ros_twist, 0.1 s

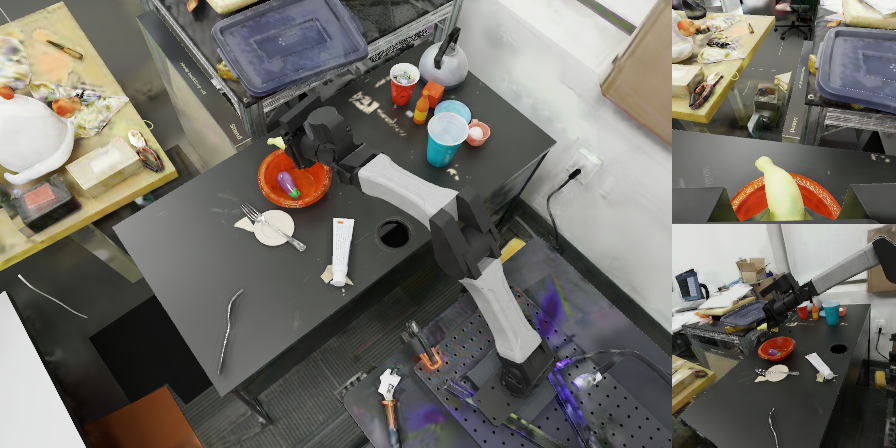R 667 40 150, 90 10 -43, 12 -99 1, 26. Camera 100 398 1071, 35 -30 -89, -64 -77 1

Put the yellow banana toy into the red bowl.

twist: {linear: {x: -0.003, y: 0.000, z: -0.091}, angular: {x: -0.01, y: 0.14, z: -0.01}}
gripper: {position: 0.020}
